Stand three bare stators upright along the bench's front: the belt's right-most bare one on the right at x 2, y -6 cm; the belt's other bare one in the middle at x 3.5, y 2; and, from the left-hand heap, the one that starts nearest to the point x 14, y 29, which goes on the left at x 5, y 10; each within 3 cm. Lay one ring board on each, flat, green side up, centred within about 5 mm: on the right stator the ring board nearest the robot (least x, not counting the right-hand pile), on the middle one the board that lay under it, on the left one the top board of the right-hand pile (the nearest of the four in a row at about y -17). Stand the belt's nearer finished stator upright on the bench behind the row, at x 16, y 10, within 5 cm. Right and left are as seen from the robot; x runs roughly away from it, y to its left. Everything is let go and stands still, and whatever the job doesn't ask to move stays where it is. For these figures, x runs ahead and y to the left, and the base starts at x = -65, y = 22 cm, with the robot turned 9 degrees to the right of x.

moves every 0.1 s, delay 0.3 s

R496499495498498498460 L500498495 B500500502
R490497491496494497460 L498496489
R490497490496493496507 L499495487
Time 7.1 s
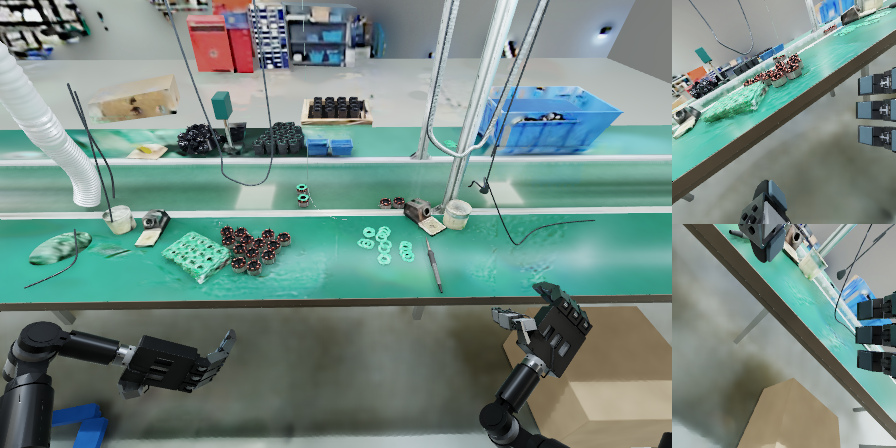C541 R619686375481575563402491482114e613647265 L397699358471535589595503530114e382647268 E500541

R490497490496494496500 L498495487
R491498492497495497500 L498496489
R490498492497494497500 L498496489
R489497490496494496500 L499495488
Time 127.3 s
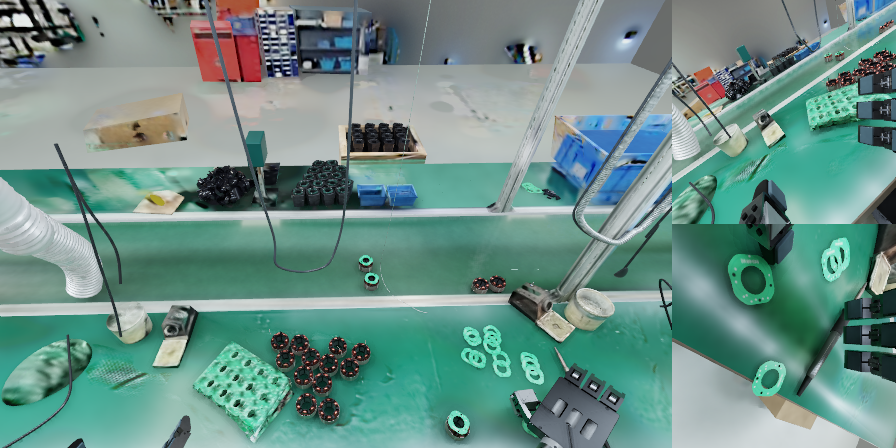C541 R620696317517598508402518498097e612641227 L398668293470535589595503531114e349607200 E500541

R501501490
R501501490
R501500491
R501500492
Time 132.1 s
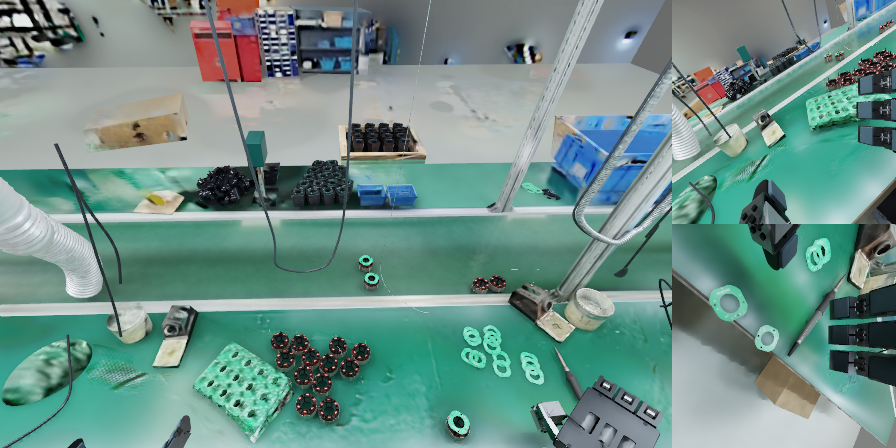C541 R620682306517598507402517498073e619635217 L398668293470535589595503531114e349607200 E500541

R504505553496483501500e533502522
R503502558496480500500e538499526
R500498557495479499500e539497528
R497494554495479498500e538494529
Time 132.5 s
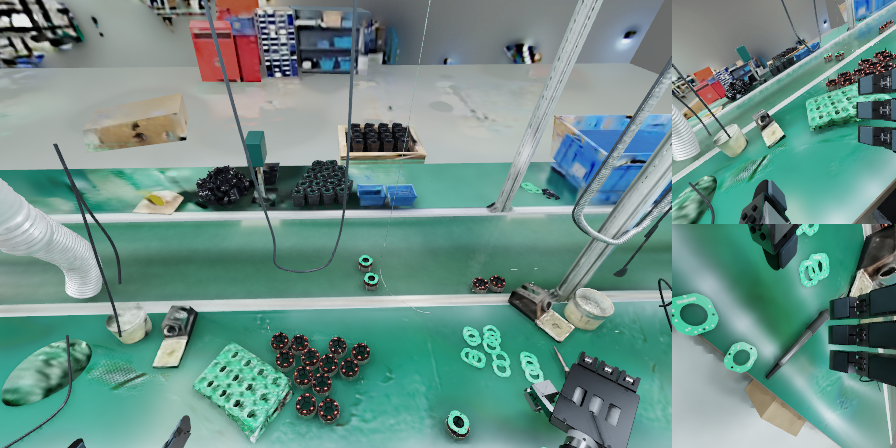C541 R622685320515599505403516481073e627636222 L398668293470535589595503531114e349607200 E500541

R494491549496479498500e536491528
R492489541496480498500e533489525
R492488531496483498500e528488520
R493491520497487498500e520490515
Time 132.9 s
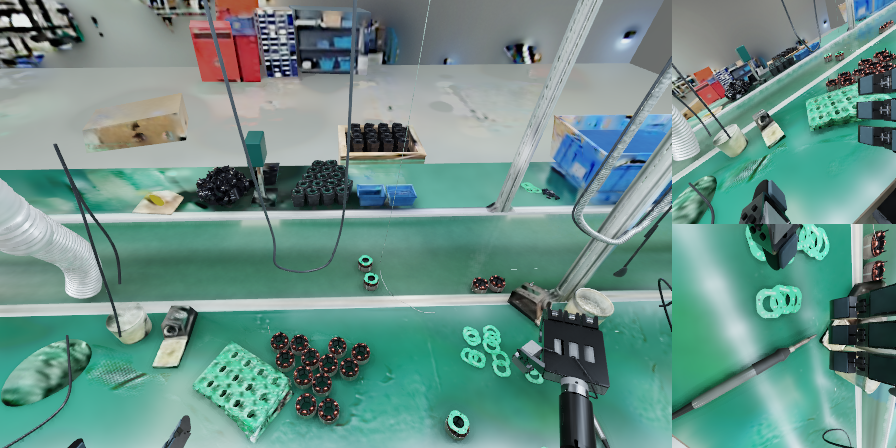C541 R621684344515599502414515452073e643634233 L398668293470535589595503531114e349607200 E500541

R496494511499492498500e512494508
R499497504500497499500e504498503
R500499501
hold
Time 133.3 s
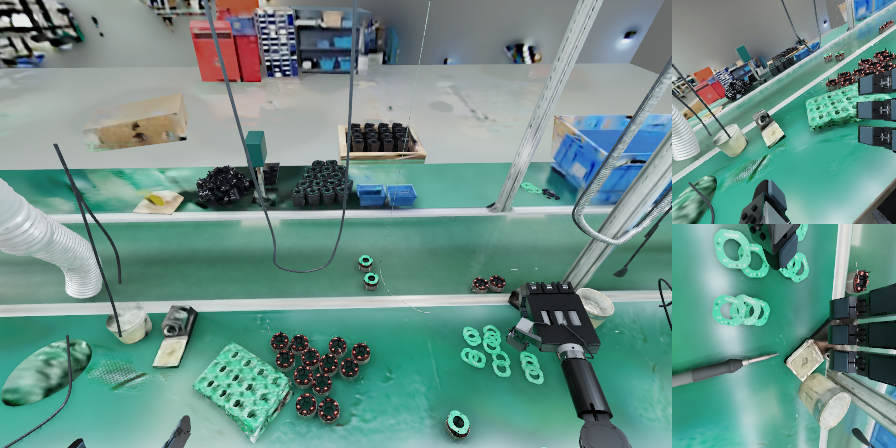C541 R618680355518598501427514433073e653630241 L398668293470535589595503531114e349607200 E500541

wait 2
R498500501e500500501
R494498505502498501500e500501503
R488494509503496502500e500501506
R482490512505494502500e500502509
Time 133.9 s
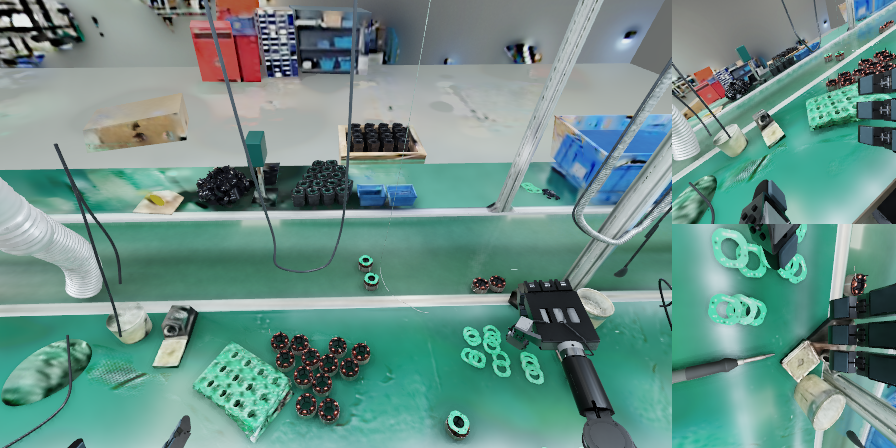C541 R618680356518598502428514432073e654630242 L398668293470535589595503531114e349607200 E500541

R477489516506493502500e500503513
R473487518507491502500e500503516
R468485520508489503500e500503518
R465485519508488503500e500503520
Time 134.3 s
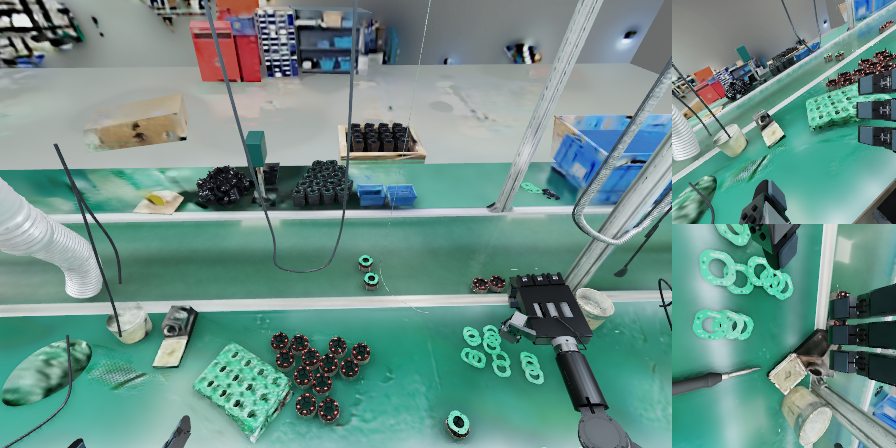C541 R611676360514599509432516428073e654630245 L398668293470535589595503530114e349607200 E500541

R462484519508487503500e500502523
R461485518508485502500e501501525
R462488516507485501500e501500525
R464491515506484499500e501499526
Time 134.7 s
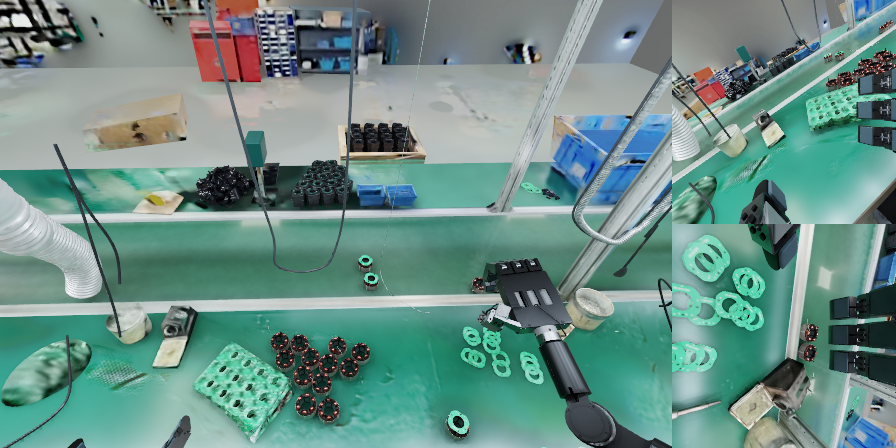C541 R596670368506597521444521420073e654631252 L398668293470535589595503530114e349607200 E500541

R465493513505483499500e502497527
R469498512504484498500e502495528
R475502511502485497500e502494527
R481506511500485496500e503492526
